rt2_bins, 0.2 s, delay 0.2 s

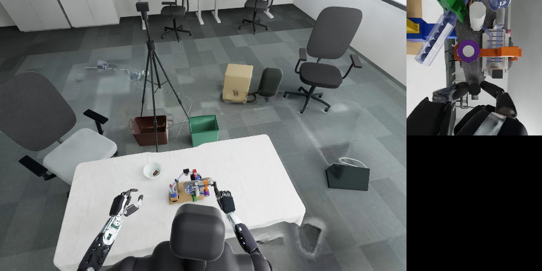R 391 -117 155, 93 37 2, -2 0 100, 18, tips 17 20 127, 21 69 146, 6 38 86, -11 34 83, -29 33 81. L 347 270 244, 72 -58 -39, 70 54 47, 23, tips -34 11 128, -33 68 144, -11 34 84, 6 36 82, 22 39 80. Camera -67 -34 1186, 63 -3 -78, -5 -100 0

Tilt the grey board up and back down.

0 128 131 140 99 124 128 255 128 128 128 128 128 128 128 128 128 128 128 128 128 128 128 128 128 128 128 128 128 174 128 128 128 128 128 128 128 128 128 128 128 128 128 128 128
